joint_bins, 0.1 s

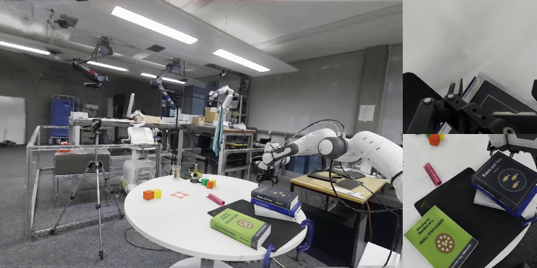R joints -27 62 6 -58 -11 127 -151, 740 -345 98, 10 -13 -99, -75 -67 1, 87. Camera 68 939 549, 73 -67 -7, -67 -74 8

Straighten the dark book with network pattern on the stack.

128 125 128 121 128 131 129 255
